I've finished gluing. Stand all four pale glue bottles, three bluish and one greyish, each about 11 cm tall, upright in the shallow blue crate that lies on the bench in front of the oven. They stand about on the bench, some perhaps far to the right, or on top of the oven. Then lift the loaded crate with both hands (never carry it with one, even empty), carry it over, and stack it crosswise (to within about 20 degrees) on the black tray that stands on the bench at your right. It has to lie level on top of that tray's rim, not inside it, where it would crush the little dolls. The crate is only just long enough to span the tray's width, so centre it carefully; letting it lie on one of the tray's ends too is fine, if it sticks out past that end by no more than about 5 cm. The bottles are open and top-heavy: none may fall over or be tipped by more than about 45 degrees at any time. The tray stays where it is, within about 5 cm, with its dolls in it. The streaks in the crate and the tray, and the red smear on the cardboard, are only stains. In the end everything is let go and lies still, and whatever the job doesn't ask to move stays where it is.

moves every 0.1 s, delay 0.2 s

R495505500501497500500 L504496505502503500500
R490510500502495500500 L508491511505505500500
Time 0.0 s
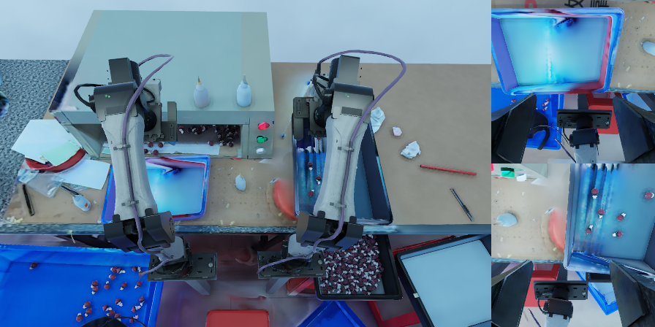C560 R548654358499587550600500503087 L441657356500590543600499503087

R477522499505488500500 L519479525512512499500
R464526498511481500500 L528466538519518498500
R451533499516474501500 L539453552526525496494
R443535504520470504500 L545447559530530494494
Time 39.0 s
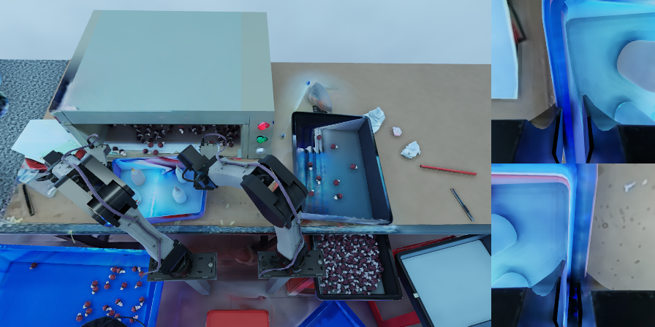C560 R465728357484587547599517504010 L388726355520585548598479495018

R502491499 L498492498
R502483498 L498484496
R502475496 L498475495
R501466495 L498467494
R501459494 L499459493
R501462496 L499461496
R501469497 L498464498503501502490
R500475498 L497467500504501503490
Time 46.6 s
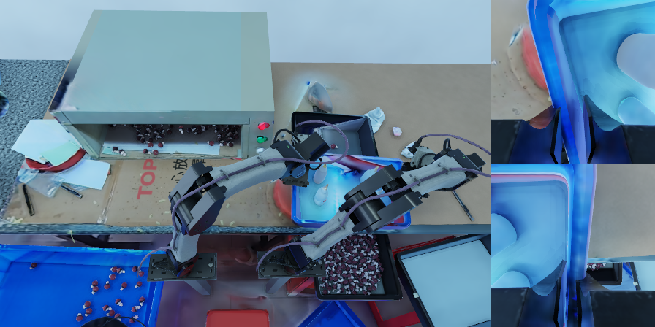C560 R620702339491590543598516487009 L544702348529588537594480474020

R502498512507498501492 L496498511505491502490
R501498509505499501492 L495498510504492501490
R501498505503500500492 L496499509503494501490
R501499502 L496499507503496501490
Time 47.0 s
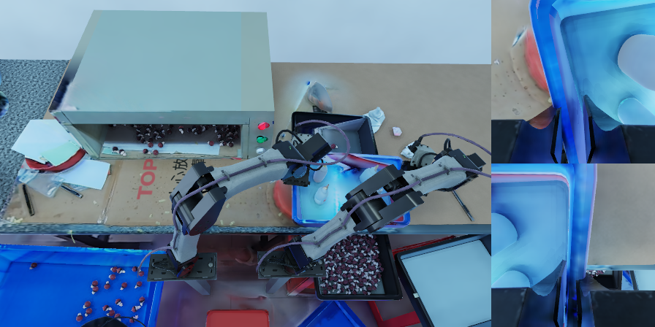C560 R620702342488587548598518491009 L544701349526588541596482478019

L497499505502498501490
R502500499 L497500504
R502501498 L497500504
R502501498 L498500503
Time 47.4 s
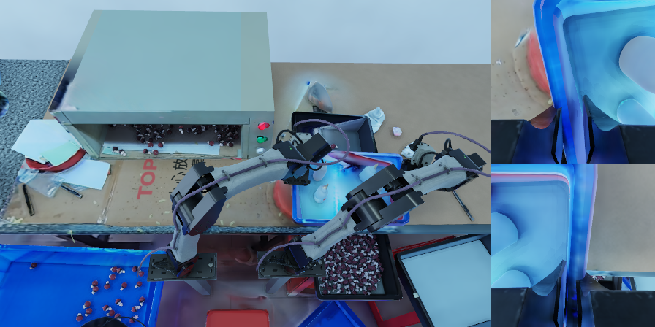C560 R620702343487586550598519493009 L544701349525587542596482480018

R502501498 L498500502
R502501498 L498500502
R502501498 L498500502
R502501498 L498500502
R502501498 L498500502
R502501498 L498500502
R502501498 L498500502
R502501498 L498500502
R502501498 L498500502
R501500498 L498500502
R501500499
hold
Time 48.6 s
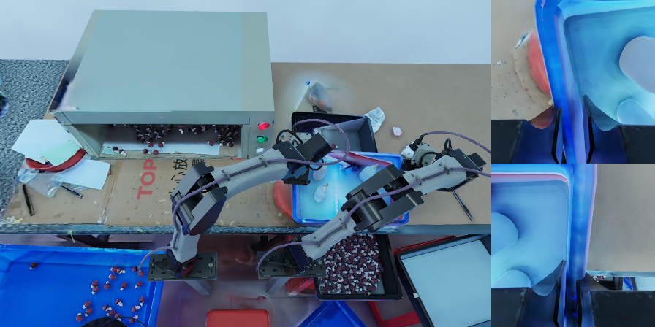C560 R620702343487585550598519492009 L544701350524587543596483480018

hold
R501502499 L499501500
R501503500 L499503501
R500506500 L498506501
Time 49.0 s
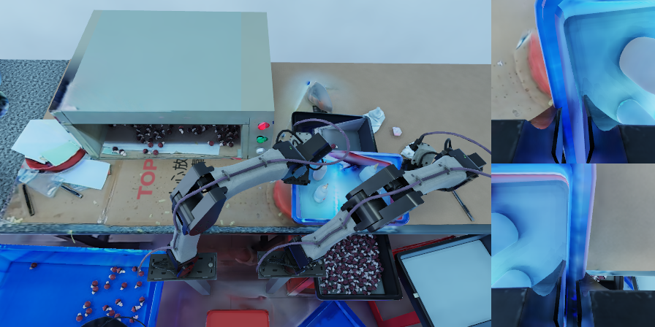C560 R620702343487586550598520491009 L544701350524587543597483480018

R499510501 L498510502
R499513501 L498513502
R499517501 L498517501
R498516501 L497516501
R499513500 L498515501
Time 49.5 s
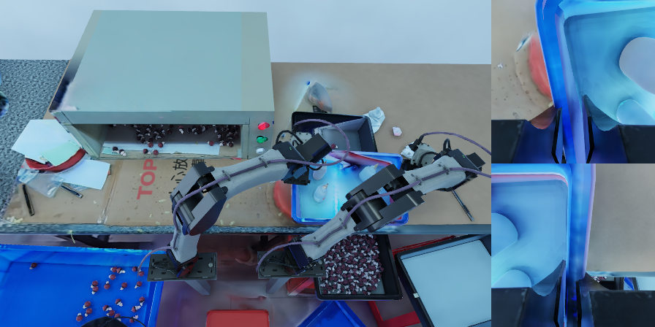C560 R620703343488586550598519491009 L544702350524586544597483480018

R499510500 L498512500
R499509500 L498511500
R499509499 L498510499
R498508499 L498510499
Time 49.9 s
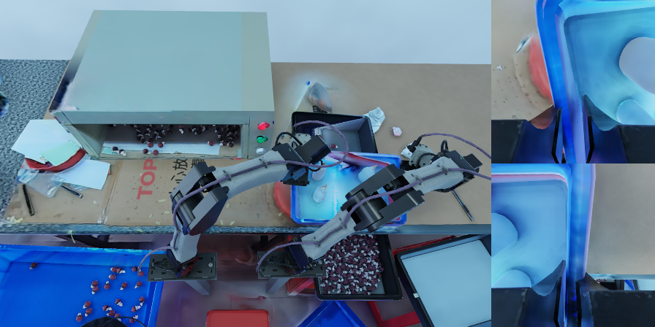C560 R620704343488586550598519491009 L544703351525586545596483480018

R498508499 L497510499
R499507499 L498510499
R499506499 L498509498
R499505499 L498508498
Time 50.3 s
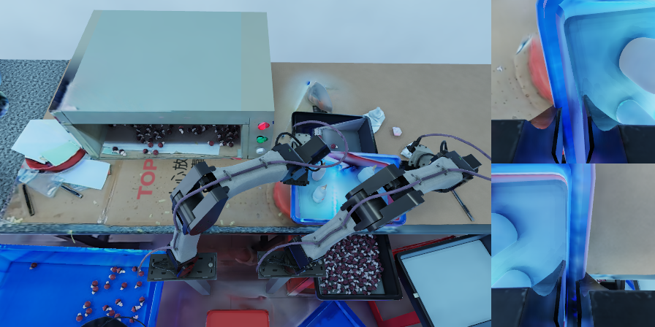C560 R620705343488586550598519490009 L544704351525586545596483480018

R499505499 L498508498
R498505500 L497507497
R498504500 L497506497
R498503501502498500492 L497505497
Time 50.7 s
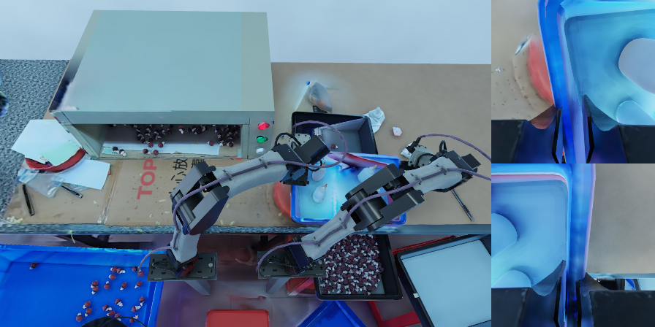C560 R620706343489587548598519489009 L544704351525586545596482480018

R498503500 L496505497
R498503500 L497505497
R498503500502497500536 L497505497499500502528
R498503501502497500536 L497504497499500502528
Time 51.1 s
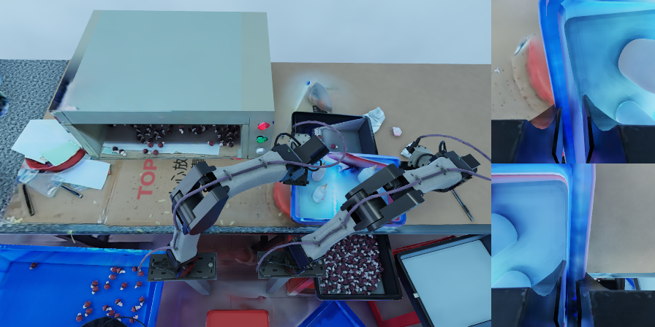C560 R620706343489587548598519489009 L544705351526586545596481480018

R497501501502499501528 L498502497498499501523
R494498502502502504500 L504497495497499498500
R493497502501503505500 L506494494498499496500
R492497502501503505500 L507494495498499496500
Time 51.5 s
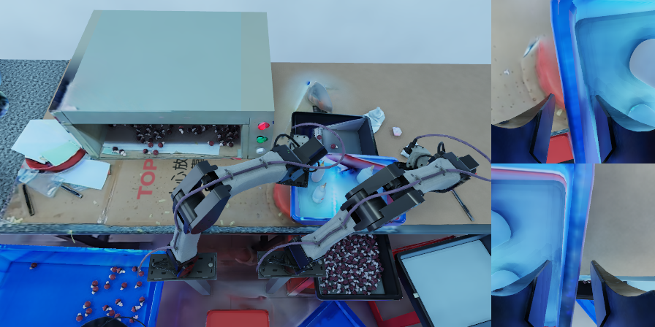C560 R622707343491587548599514494043 L541707352521587545597487479044

R493497502501503505500 L508494495498499496500
R495489500502503505500 L506486494499499496500
R496482499504502504500 L504479494501499496500
R500467498506501502500 L501464494504500495500
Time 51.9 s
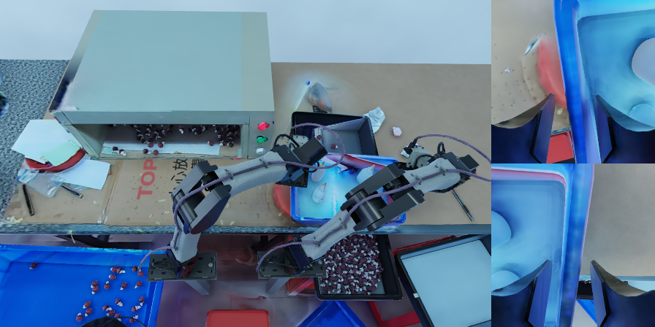C560 R621707343490587548599515493043 L541707352521587545597487480044

R506455495508501500500 L498451492506500495500
R508447493509501499500 L496438492509501494500
R505446492509500500500 L494430494511500494500
R499464494506499502500 L494446496510499496500
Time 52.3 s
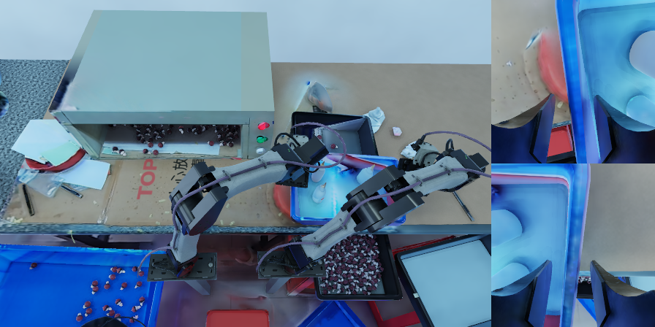C560 R624697342492584554599515492043 L541701349522586545597486480044

R494482497504498503500 L494466498507499498500
R492499499502497505500 L494484499504499500500
R494502499501498504500 L495489500503499500500
R497502500501498503500 L497488501503499498500
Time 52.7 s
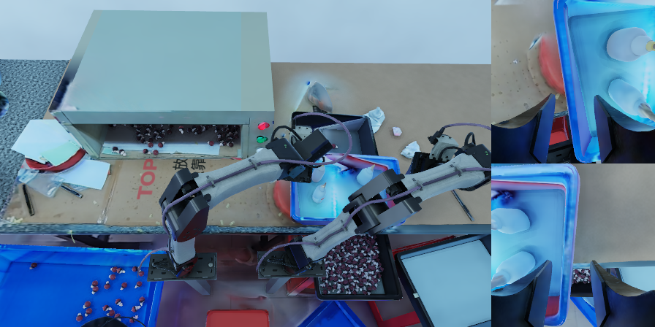C560 R624687341493581558599515492043 L540690348524583550597485478044

R499502500 L499487501503499498500
L500487501503499497500
L500488500503500497500
R502498500 L501490500502500497500
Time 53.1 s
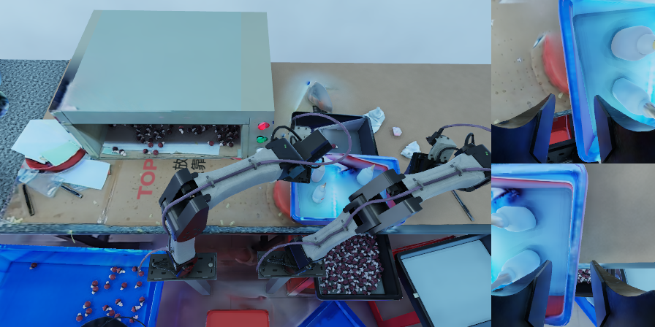C560 R623688341489581558598518493043 L539690349523583551597487479044

R501497500 L502494500
L502499501
L503502501
L503501501
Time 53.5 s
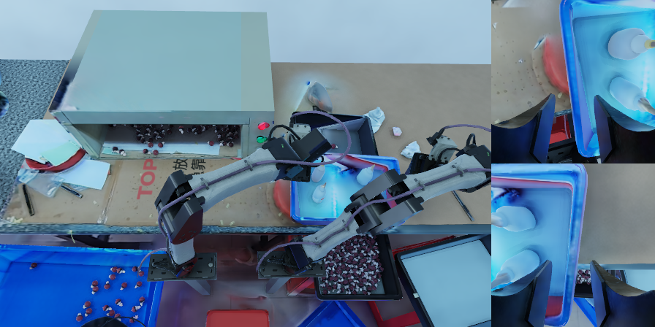C560 R623688341489581558598517494043 L539687348524581553597485479044

L502502501
L502502501
L502502501
L502502501
L502502501
L502502501
L502502500
L502502500
L502502501
L502502501
L502502500
L501502500
L501502500
L501502500
L500502500
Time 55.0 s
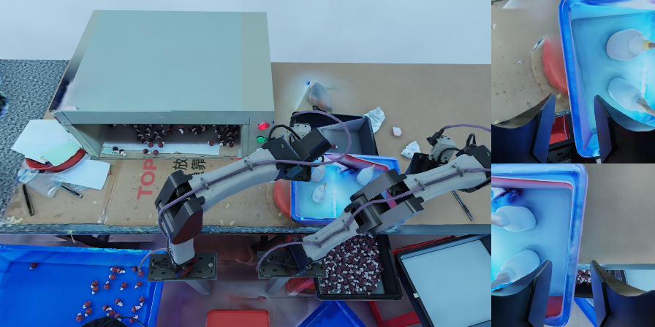C560 R623688341489581558598518494043 L539687349525581553596484479044

hold
hold
hold
hold
hold
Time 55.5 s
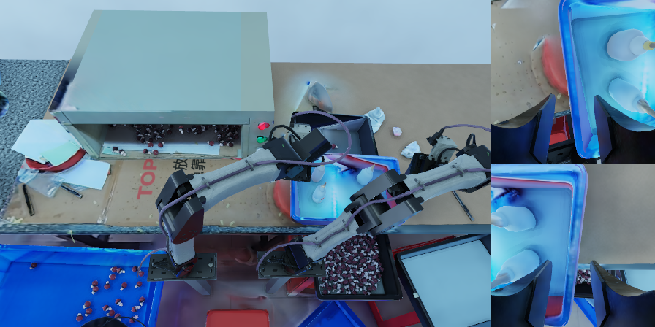C560 R623688341489581558598518494043 L539687349524581553597485479044

hold
hold
hold
hold
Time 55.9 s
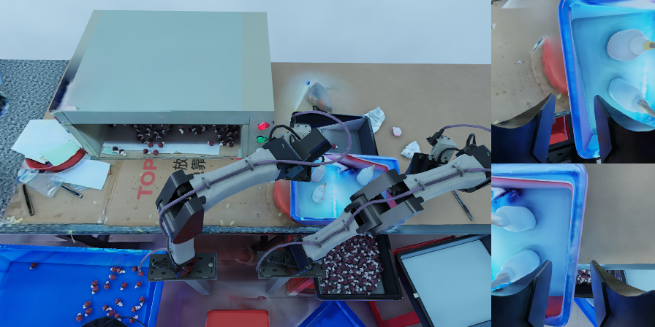C560 R623688341489581558598518494043 L539687349524581553597485479044

done
